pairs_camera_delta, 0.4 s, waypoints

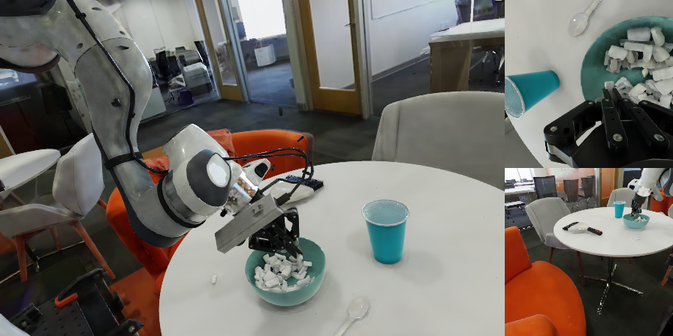R 91 175 686, 66 68 32, -75 59 30, 9. Camera 535, -22 -89 -40

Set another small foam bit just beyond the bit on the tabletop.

position x=-22 y=-9 z=-10 rotation rx=+0.0 ry=-0.4 rz=+1.1 grip=-9
